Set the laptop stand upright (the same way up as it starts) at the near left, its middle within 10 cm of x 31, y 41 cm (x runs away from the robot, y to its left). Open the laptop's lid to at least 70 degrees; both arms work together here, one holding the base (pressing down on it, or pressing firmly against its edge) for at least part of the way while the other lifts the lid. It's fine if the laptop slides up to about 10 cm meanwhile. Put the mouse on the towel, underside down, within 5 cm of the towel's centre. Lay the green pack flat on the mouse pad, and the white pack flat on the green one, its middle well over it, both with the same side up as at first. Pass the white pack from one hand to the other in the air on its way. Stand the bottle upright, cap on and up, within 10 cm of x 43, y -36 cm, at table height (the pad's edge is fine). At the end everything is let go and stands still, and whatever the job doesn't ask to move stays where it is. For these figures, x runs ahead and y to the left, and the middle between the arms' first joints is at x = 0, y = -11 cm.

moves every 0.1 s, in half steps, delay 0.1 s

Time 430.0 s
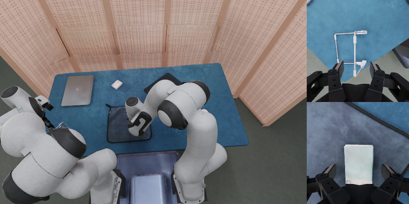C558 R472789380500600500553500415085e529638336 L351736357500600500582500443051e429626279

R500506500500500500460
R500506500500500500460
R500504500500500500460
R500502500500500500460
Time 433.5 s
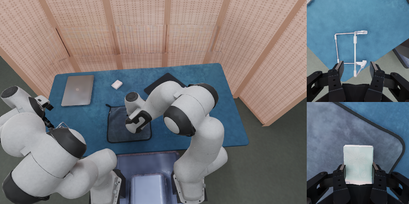C558 R474778381500600500552500415044e534633329 L351736357500600500582500443051e429626279

R581500639
R591500660
R592502666
R588504665
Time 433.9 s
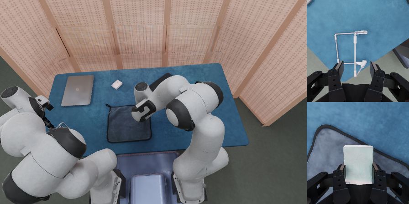C558 R487777400500600501552500414044e538634334 L351736357500600500582500443051e429626279

R585506663
R581506663
R580506665
R580506667
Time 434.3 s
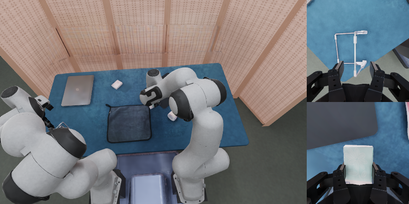C558 R503776423500600500552500414044e543639343 L351736357500600500582500443051e429626279

R582506669
R582510671
R582512673
R566532649
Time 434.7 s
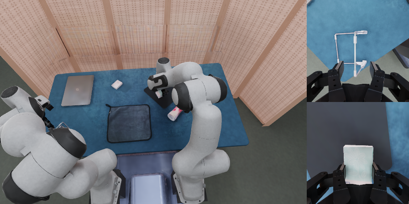C558 R518776446500600500552500414044e547646354 L351736357500600500582500443051e429626279

R550552627
R522566585
R503572553
R491560531
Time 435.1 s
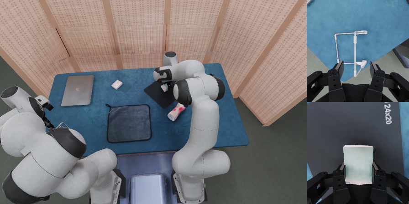C558 R528782462500600499551500414044e550656364 L351736357500600500582500443051e429626279

R490542525
R490524525
R490512525506496499490
R490504523506496499490
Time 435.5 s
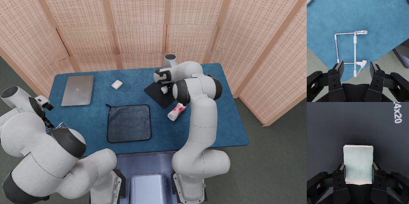C558 R527789462499600497551498414044e550662368 L351736357500600500582500443051e429626279

R490502521506496499490
R492500515506496499540
R493500509506496499540
R493500509506498499540
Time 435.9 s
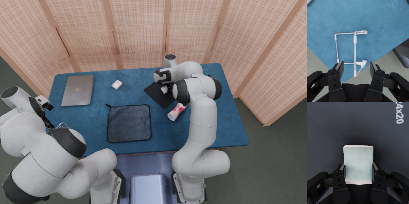C558 R527790463499600497552498415047e550662368 L351736357500600500582500443051e429626279

R493500509506498499534
R493500509506498499525
R493500509506498499516
R493500509506498499507
